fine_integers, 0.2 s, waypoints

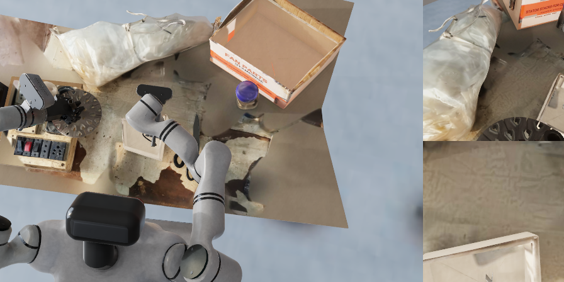R 340 -34 42, -1 -1 -100, -1 -100 1, 5. L 372 198 189, 39 -42 -82, -74 -68 0, 14. Camera 79 -243 1462, 19 4 -98, 12 -99 -2
34038,-3375,4151,31340,-132,-144,472,37239,19830,18861,25466,-11213,8127,1372

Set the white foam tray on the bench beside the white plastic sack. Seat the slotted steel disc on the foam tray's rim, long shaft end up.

34098,-3337,4120,31383,-301,-83,2844,37657,19453,19540,25329,-11180,8386,0
